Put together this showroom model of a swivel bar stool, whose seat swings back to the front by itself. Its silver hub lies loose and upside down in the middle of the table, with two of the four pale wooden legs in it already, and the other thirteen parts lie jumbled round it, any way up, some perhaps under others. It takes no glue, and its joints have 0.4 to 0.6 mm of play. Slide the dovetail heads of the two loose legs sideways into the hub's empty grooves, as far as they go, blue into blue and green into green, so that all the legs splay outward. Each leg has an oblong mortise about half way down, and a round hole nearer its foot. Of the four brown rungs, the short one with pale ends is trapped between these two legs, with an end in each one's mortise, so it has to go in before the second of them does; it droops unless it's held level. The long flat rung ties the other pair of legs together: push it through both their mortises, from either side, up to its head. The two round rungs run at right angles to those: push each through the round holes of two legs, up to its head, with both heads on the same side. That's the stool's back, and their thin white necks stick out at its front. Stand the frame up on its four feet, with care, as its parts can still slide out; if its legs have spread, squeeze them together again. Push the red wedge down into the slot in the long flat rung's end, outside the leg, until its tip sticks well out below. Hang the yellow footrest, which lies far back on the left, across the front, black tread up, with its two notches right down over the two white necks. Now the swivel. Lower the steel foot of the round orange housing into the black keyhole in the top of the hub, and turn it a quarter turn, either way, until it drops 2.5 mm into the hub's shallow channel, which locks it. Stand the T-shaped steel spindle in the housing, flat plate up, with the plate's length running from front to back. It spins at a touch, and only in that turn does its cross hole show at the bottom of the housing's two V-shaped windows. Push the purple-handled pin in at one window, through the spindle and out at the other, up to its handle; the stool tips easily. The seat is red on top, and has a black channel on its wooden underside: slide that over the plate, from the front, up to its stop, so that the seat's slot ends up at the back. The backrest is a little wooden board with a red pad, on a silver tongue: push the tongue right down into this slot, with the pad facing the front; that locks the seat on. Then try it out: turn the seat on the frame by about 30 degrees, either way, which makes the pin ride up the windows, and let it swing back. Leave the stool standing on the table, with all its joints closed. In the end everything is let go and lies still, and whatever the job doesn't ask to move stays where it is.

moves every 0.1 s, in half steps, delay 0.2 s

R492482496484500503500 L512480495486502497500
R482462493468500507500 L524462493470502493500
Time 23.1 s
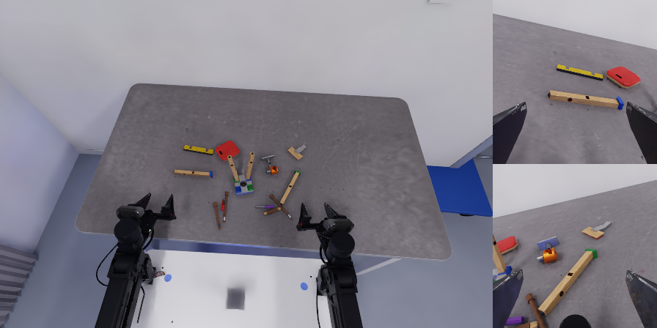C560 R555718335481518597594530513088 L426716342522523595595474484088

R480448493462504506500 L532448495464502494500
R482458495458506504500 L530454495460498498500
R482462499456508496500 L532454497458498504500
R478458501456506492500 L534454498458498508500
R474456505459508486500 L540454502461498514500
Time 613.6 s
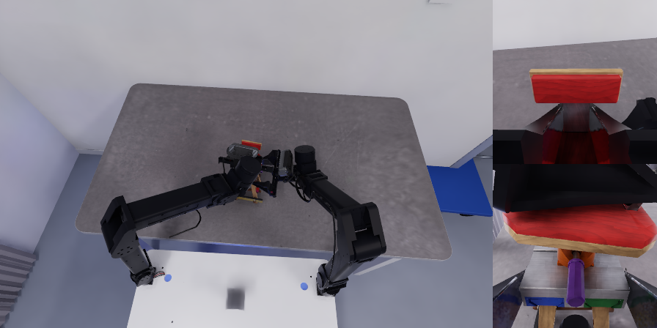C560 R502707359404523516516501599078 L504689371524539589597497475021

L520494491502540498490
L520494489500542498490
L518494489500540498490
L517496487500538500490
L515496487500532500490
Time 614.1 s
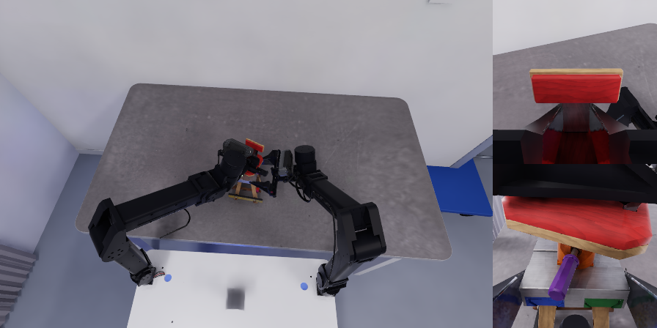C560 R502707359404523516516501599078 L506688369551540576584495446021

L513496487500530498490
L508498492502518500490
L506498492502510500490
L504498494
L504498496
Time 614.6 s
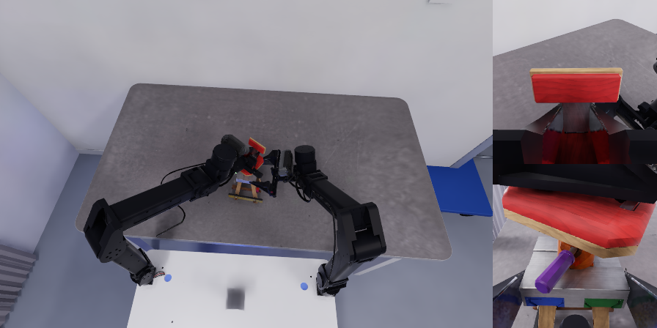C560 R502707359404523516516501599078 L508687368563539567575494434021

L504500496
L504500496
L504498496
L502498496
L502500496
L502500496
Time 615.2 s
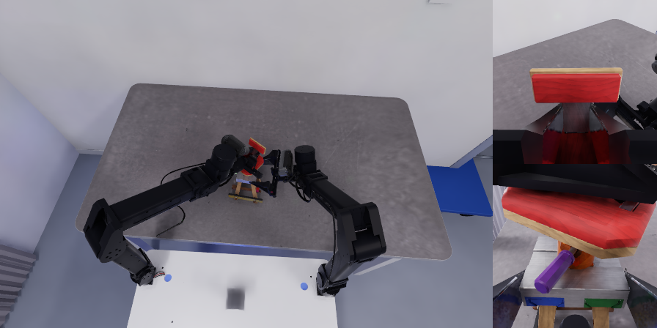C560 R502707359404523516516501599078 L508687368563539567574495433021

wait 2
L502500498498500500514
L502500498498500500506
hold
R502500506 L498488506
R502500506 L498490506
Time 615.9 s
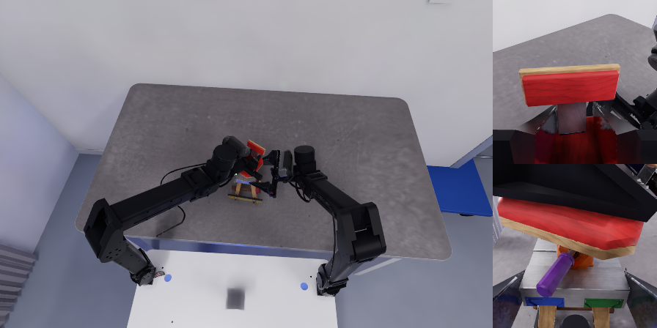C560 R501707359404523515515501599078 L508689367564541565573495431028

R502500504 L498490504
R502500504 L498490504
R502500504 L486484493
R502500504 L475478481
R502500504 L471476477
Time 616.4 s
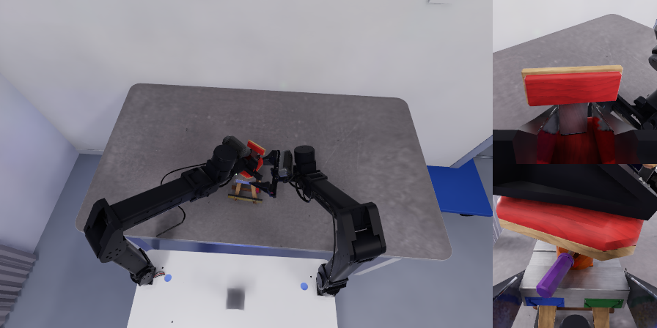C560 R501707359404523515515501599078 L508689367564541565573495432027

R500500504 L483486487
R500500504 L487492487
R502500504 L485492485
R500500504 L485486487
L488488491
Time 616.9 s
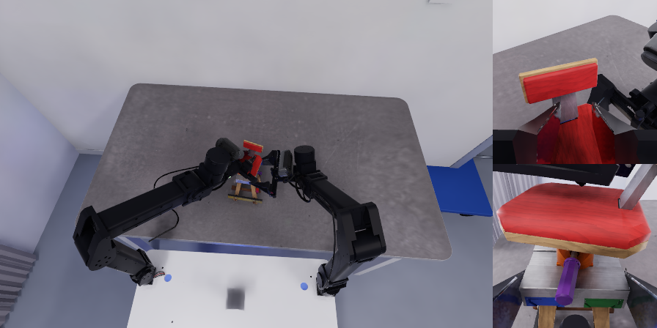C560 R501707359404523515515501599078 L503686363563541566573495432027

L488490491
L487490489
L487490489
L490492492
L492494498
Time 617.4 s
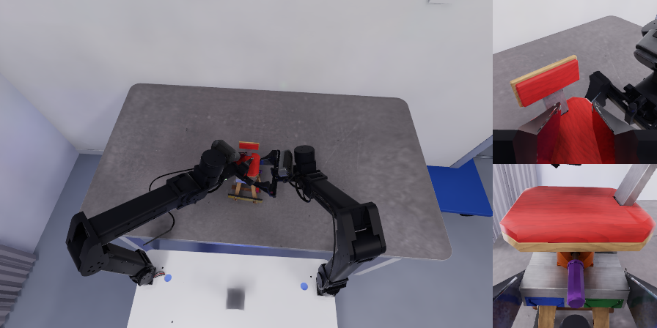C560 R501707359404523515516501599078 L501684360564540566573495432027

L494496500
L496496500
L496494502
L496494502
L496494502
L498496502
hold
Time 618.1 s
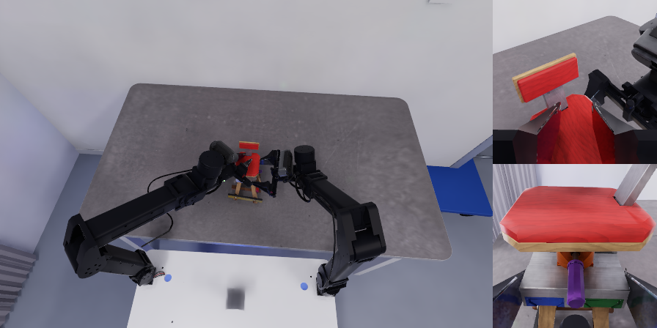C560 R501707359404523515516501599078 L500683359564540566573495432027

hold
hold
R502500500500500500514
R502500500500500500510
R500500500500500500509
R504514498496504498500
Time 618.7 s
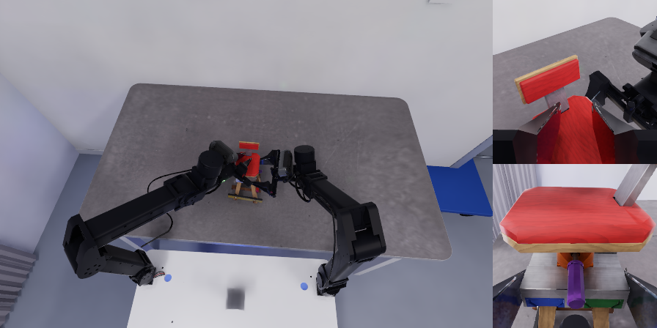C560 R501705360403521515515498599085 L500683360564540566573495432027

R504518498494504498500
R502512500496504498500
R502506502
R502506502
R500504500
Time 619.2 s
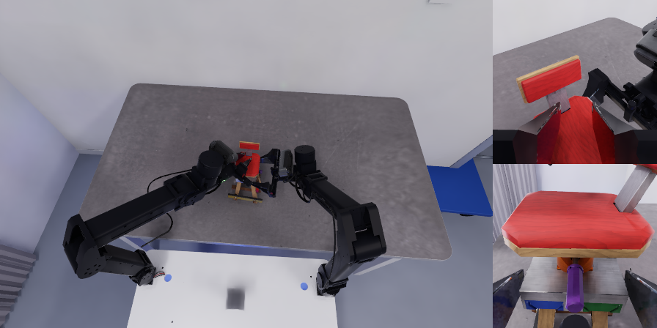C560 R501707359404522516516500599086 L500683360564540566573495432027

hold
hold
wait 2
R514494495500498502500 L496492496
R528486493502498506500 L492484490
R534478488502496506500 L492482490
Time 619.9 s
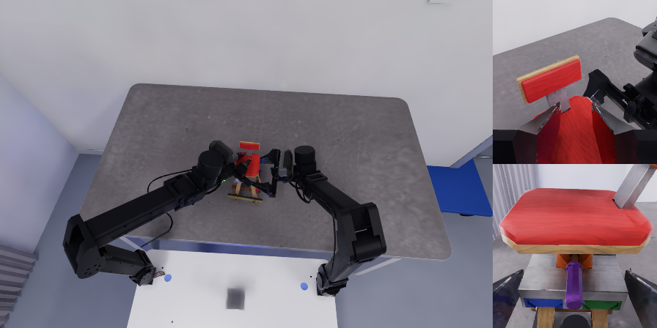C560 R502707359404522516517500599086 L500683360564540566573495432027

R526474489 L494484492
R520478491 L496488492
R516480491 L498490492
R514484493 L500490494
R512484493 L500490494
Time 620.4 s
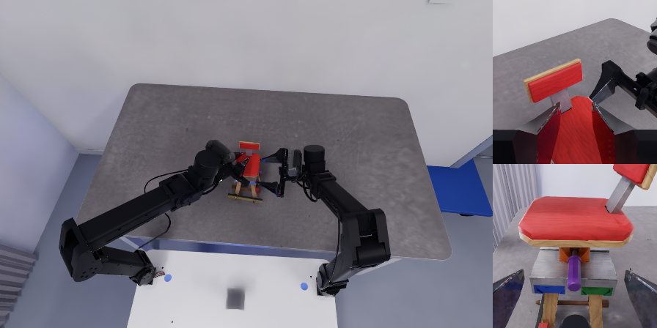C560 R508703358403520516516500599086 L498680358563540566574495433027

R510484494 L498490494
R510482494 L498490494
R510484494 L498490494
R506490496 L500492496
R502492496 L502494496
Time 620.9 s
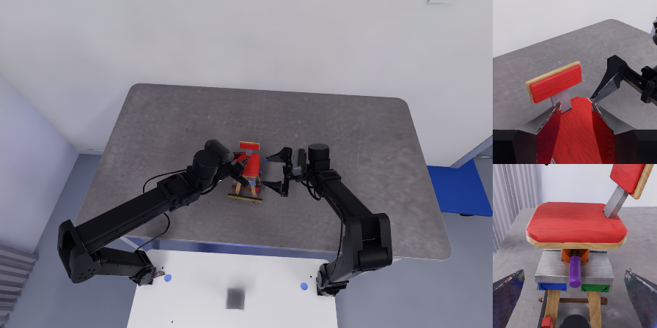C560 R511701358403520516516500599086 L498679358563540566574495433027

R500492496 L502496496
R500492496 L502498498
R500492498 L500498498
R500492498
R500494498
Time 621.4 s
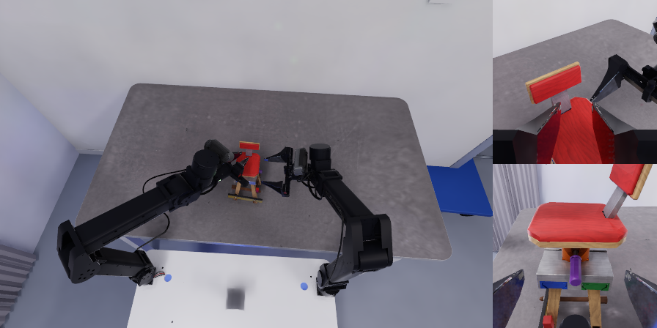C560 R511701357403520516516500599086 L498678357563540566574495433027

hold
hold
hold
hold
hold
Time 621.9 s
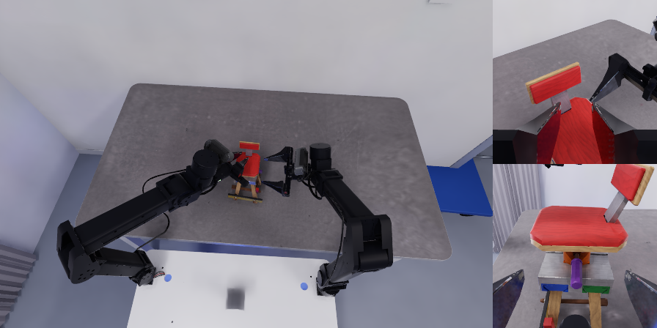C560 R511700357403519515515500599086 L498678357563540566574495432027

hold
hold
hold
hold
hold
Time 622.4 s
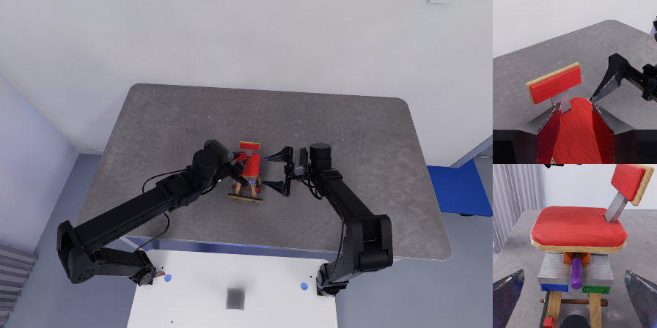C560 R511700357403519515515500599086 L498678357563540566574495432027

hold
hold
hold
hold
hold
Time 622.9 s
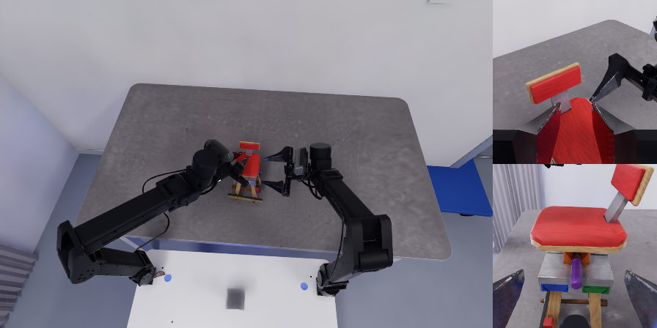C560 R511700357403519515515500599086 L498678357563540566574495432027

done
